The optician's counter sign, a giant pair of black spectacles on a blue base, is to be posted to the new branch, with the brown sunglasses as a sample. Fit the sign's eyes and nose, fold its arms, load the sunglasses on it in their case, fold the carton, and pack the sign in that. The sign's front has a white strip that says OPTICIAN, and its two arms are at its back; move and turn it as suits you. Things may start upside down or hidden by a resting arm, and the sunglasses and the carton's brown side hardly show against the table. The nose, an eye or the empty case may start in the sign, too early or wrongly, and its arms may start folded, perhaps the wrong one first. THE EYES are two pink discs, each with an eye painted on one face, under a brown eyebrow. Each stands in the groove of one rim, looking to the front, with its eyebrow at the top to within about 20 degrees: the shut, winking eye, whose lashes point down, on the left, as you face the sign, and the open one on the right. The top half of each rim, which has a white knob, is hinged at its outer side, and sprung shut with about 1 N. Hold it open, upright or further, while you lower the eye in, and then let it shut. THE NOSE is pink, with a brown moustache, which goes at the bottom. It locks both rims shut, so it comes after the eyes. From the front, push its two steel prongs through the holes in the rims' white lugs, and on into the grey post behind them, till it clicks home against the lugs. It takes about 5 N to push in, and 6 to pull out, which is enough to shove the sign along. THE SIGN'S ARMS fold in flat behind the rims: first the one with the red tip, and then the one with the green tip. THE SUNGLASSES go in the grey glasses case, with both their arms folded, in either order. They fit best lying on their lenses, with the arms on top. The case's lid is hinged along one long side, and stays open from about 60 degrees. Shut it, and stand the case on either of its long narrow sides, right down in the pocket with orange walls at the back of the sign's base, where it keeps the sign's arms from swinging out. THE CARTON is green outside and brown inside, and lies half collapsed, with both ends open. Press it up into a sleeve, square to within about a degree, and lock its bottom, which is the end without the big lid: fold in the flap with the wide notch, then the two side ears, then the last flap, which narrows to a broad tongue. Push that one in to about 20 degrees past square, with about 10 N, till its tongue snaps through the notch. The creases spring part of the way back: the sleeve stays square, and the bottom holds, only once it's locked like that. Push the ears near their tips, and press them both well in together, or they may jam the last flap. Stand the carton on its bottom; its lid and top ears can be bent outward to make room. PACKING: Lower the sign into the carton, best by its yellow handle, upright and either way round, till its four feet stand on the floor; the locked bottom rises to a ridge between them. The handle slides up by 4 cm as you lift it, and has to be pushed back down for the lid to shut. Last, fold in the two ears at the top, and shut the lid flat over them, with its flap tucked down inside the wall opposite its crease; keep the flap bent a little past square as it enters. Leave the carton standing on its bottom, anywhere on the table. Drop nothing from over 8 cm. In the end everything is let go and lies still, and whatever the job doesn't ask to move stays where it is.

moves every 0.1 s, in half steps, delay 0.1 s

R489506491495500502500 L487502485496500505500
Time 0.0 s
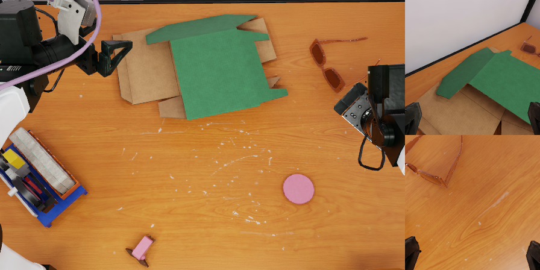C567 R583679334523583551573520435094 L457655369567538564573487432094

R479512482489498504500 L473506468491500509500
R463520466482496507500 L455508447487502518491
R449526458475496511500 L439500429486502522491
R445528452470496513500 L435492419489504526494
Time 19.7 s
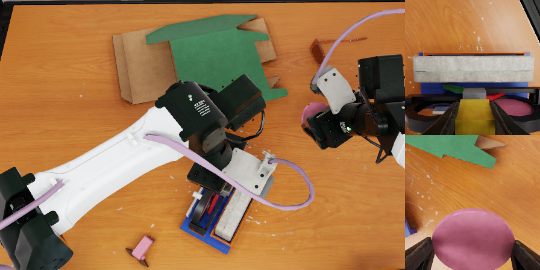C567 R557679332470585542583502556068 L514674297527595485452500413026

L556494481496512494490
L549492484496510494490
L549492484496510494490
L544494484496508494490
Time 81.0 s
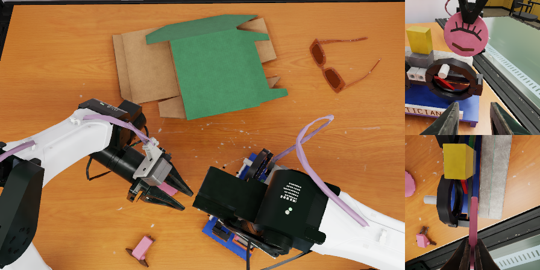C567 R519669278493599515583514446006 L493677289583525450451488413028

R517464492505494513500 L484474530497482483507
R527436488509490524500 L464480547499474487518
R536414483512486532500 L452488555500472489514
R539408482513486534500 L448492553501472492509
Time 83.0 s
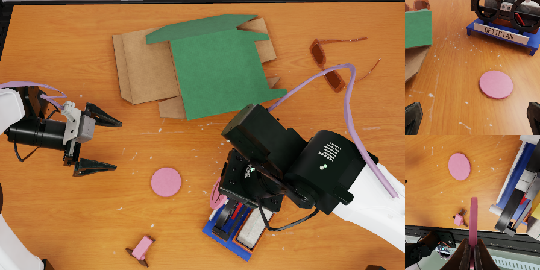C567 R509663292457590511585544472006 L456685321592538496496499400092

R427504551508480521500 L505484513502492490500
R421494555511480525500 L505484513500492489500
R417482559512480527500 L506484511501494487500
R406486570512478527500 L507482510501494487500
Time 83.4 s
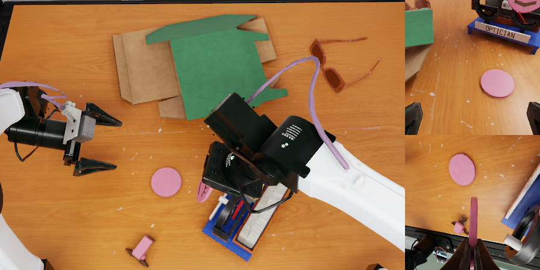C567 R502671298456590504587544477006 L456685321592539496496499400092

R421486559511482525500 L507482510501494487500
R423488556511480525500 L507482510501494487500
R420486557513478525500 L507482510501494487500
R408488569512476527500 L507482510501494487500
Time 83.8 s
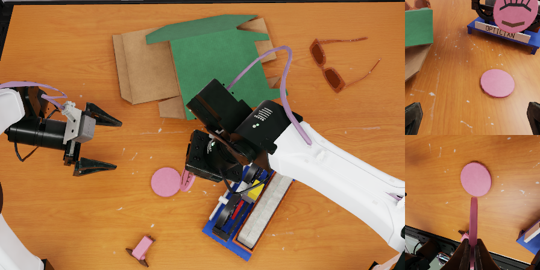C567 R494676305453588500587546482006 L456685321592539496496499400092

R422486557512482523500 L507482510501494487500
R428490554510482522500 L507482510501494487500
R431482548510482522500 L507482510501494487500
R426480555511482525500 L507482510500494489500
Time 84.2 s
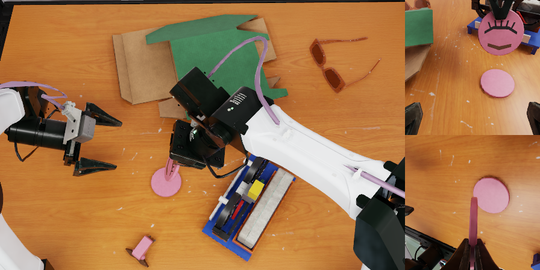C567 R485681311451587496587548488006 L456685321592539496496499400092

R433484551510482522500 L505484509500494489500
R445484541508484521500 L504488506501496492500
R450476535509486519500 L502490505501496494500
R454472530509488519500 L502492505
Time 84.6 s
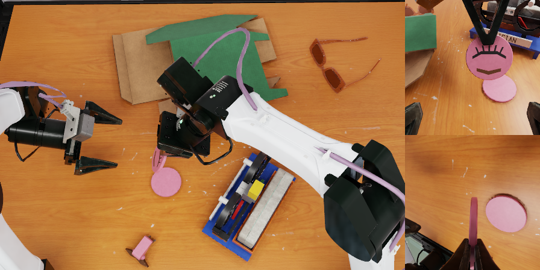C567 R479685317448585493586551493006 L457684322593536498497500400092

R459472528509490519500 L502494505
R463474523508490517500 L502494505
R465474524508490517500 L502494505
R462472527508490517500 L502494505
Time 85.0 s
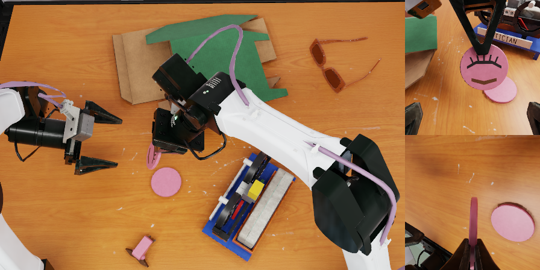C567 R476686319447584492585553495006 L457684322593536498498500400092

R465472524506492516500 L500494504
R472472518506492516500 L500494504
R479470513505494513500 L501496503
R482468512505494513500 L501496503
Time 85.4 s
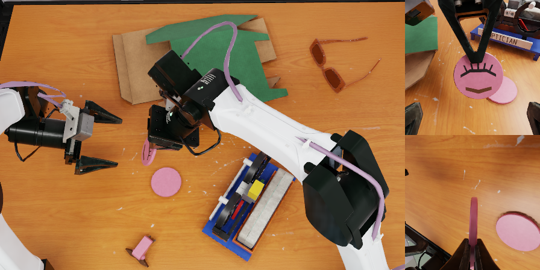C567 R473687321446584492584554497006 L457684322594535498498500400092

R480468511505496513500 L501496503
R480468511505496513500 L501496503
R480468511505496513500 L501498503
R480468511505496513500 L501498503
R480468511505496513500
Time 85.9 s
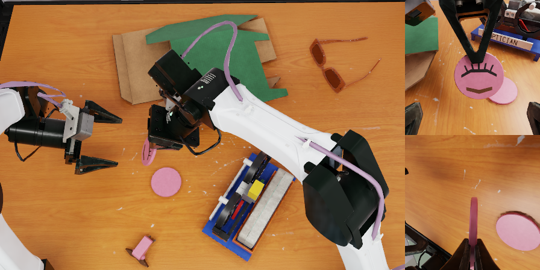C567 R473686321446584491584554497006 L457684322594535498498500400092

R480468511505496513500
R480468511505496513500
R483472510506496511500
R488482508505496509500
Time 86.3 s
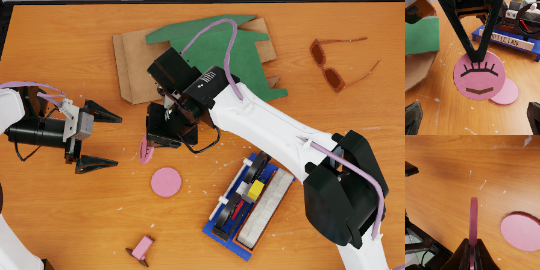C567 R472684322444582492583556498006 L457683323594534499499500400092

R493492506504498506500
R496494505
R496494505
R496496505
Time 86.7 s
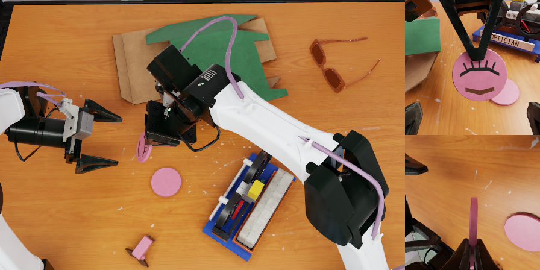C567 R472683322442581491582558499006 L457683323594534499499500400092

R496496505
R496496505
R496496505
R496496505
R497496503
R498496504
hold
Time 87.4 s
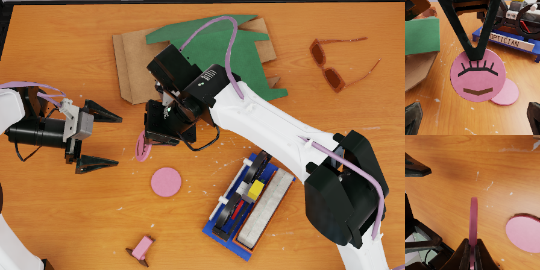C567 R471683322442581492581558500006 L457683323594534499499500400092

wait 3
L509498500
L516500498
L534500498502498501500
L547496499
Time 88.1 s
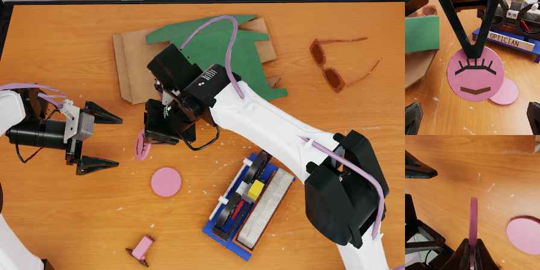C567 R471683323441581492581559500006 L457684322594534499500498400092

L543490502508500501500
L539490511509500500500
L532498516507498499500
L528502510
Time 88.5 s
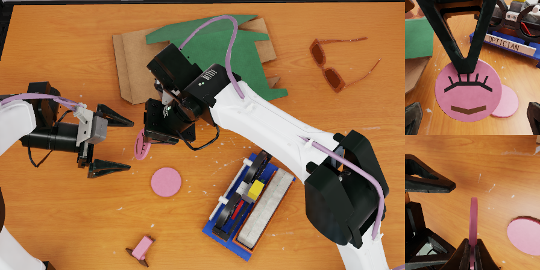C567 R471683323441580493581559500006 L463685321594535499499499400092

L529498508
L526494511507500499500
L524492511507500499500
L525494509507500499500
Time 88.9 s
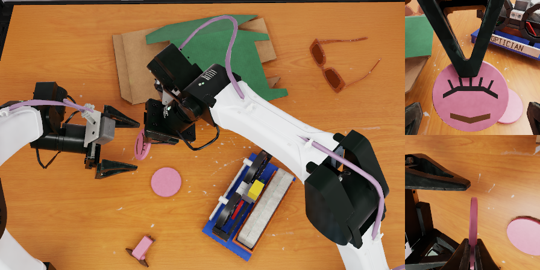C567 R471683323441580493581559500006 L466687321594535500501497400092

L524494506507500499500
L524492506507502499500
L518490508509502500500
L514490508509502500500
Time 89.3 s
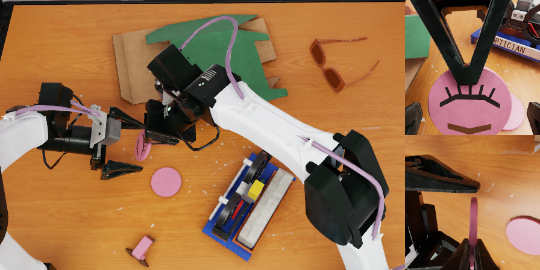C567 R471683323441581492581559500006 L469688321594535500501497400092

L510490507507502499500
L507490503507502499500
L507490503507502499500
L508490501507502499500
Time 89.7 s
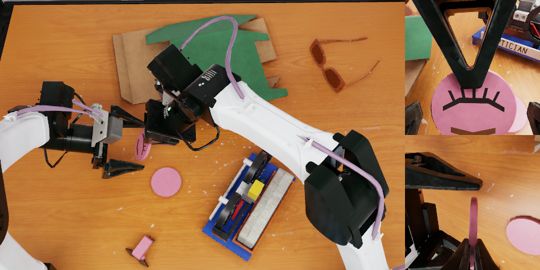C567 R471683323441581492581559500006 L469688322594535500501497400092

L508490501507502499500
L508490501507502499500
L507488503507502499500
L507488503507502499500
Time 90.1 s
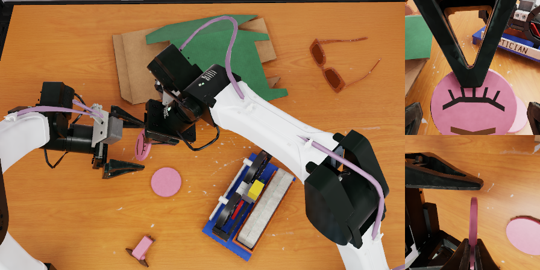C567 R471683323441581492581559500006 L469688322594535501502497400092

L508488501507502499500
L508488501507502499500
L508488501507502499500
L508488501509504500500
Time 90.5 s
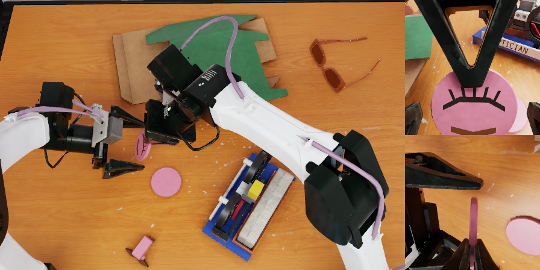C567 R471683323441581492581559500006 L469688322594535501502497400092

L508488501509504500500
L508488501507504499500
L508488501507504499500
L508488501507504499500
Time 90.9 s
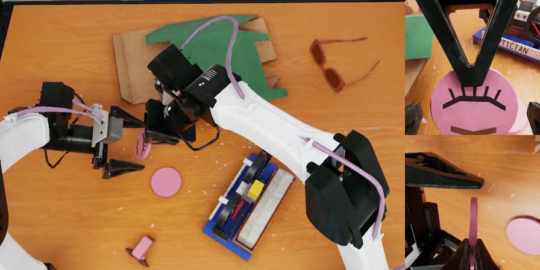C567 R471683323441580492581559500006 L469688322594535501502497400092

L508488501507504499500
L508488501509504500500
L507488503509504500500
L507488503509504500500
L508488501507504499500
L508488501509504500500
L507488503509504500500
L507488503509504500500
L508488501507504499500
L507488503509504500500
L507486503509504500500
L510486502509504500500
L512484503509504500500
L514482504509504500500
L513480501509504500500
L512480503507502499500
L509482504507502499500
L509486504507502499500
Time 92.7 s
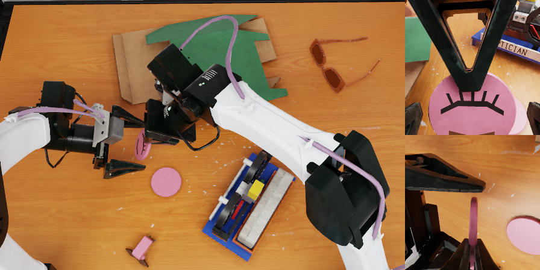C567 R471683323441580493581559500006 L470687322594535500502497400092

L509488504507502499500
L509488504509502500500
L510488502509502500500
L508488501509504500500
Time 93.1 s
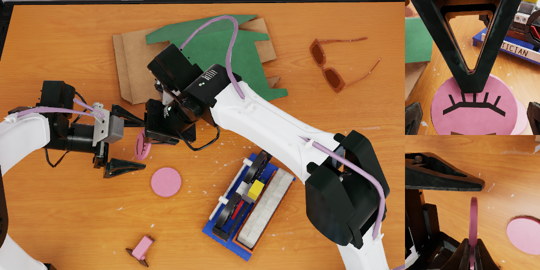C567 R471683323441580493581559500006 L470687322594535501502497400092

L508488501507504499500
L508488501506504501500
L508488501506504501500
L507488503507504499500
L507488503509504500500
L507488503509504500500
L509488504509504500500
L507488503509504500500
L507488503509504500500
L507488503506504501500
L507488503507504499500
L507488503507504499500
L509488504509504500500
L509488504509504500500
L507488503509504500500
L507488503507504499500
L507488503507504499500
L507488503507504499500
L507488503509504500500
L509488504509504500500
L507488503509504500500
L507488503509504500500
L507488503507504499495
L507488503507504499495
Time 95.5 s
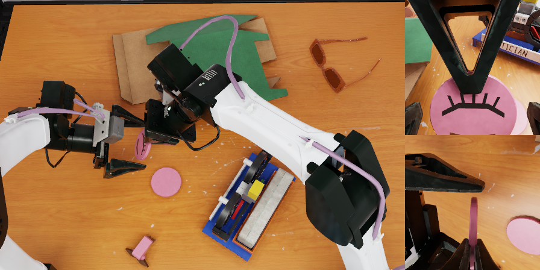C567 R471683323441580493581559500006 L470687322594535501502497400091

L507488503509504500490
L509488504509504500490
L507488503509504500490
L507488503509504500490
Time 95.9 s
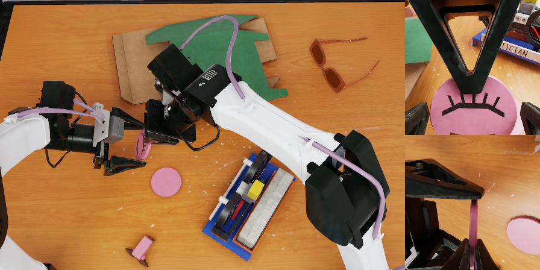C567 R471683323441580492581559500006 L470687322594535501502497400080

L507488503507504499490
L507488503509504500490
L507488503509504500490
L507488503509504500490
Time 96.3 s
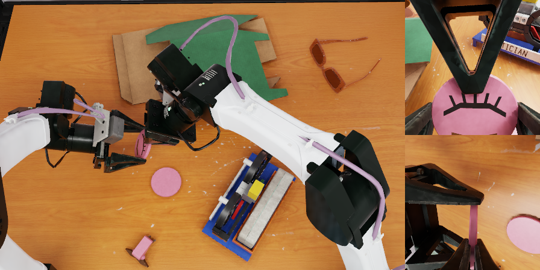C567 R471683322441580492581559500006 L470687322594535501502497400068

L507488503509504500495
L507488503509504500495
L507488503509504500495
L507488503509504500505
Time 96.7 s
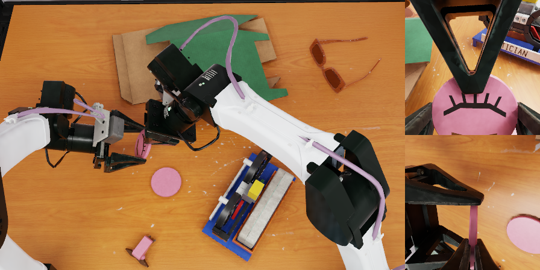C567 R471682322441580492581559500006 L470687322594535501502497400067

L507488503509504500500
L507488503507502499500
L507488503507502499500
L507490503506502501500
L507490503506502501500
L507490503506502501500
L507490503506502501500
L507490503506502501500
L505490502506502501500
R497504501 L505492504506502501500
R497506501 L503496503506502501500
R497508501 L503496503504502500500
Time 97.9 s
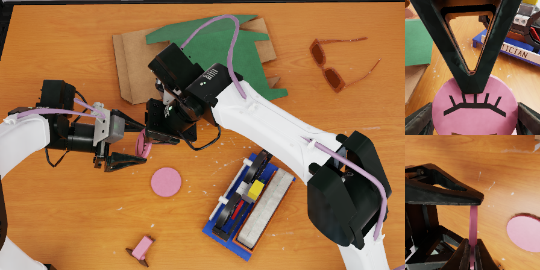C567 R471682322441580492581559500006 L471686322594535501502497400067

R497508503 L503496503504502500500
R497508501 L503496503504502500500
R497506503 L503496503504502500500
R497508503 L503496503504502500500
R498506504 L503496503505502498500
R497506503 L503496503
R497506503 L504496502
R497508501 L504496502
R497508503 L504496502
R497508501500500500522 L504496502
R497506501500500500523 L504496502
R497508501498500499517
R498508499 L490500507
